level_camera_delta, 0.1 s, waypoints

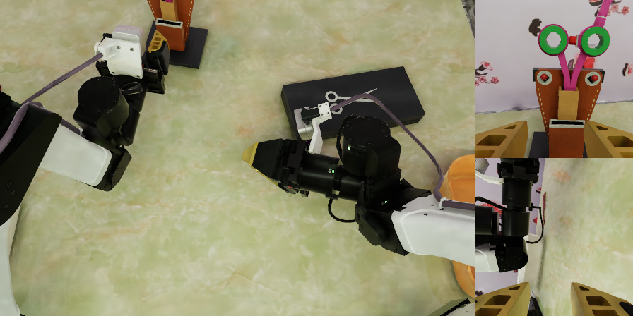R 46 591 273, -89 30 34, 36 92 14, 29. L -138 563 488, 16 -9 98, 99 -1 -16, 40. Camera 707, 3 91 42, 100 -4 0

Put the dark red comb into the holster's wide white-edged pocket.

R500500500501500500501 L456521496469493496499
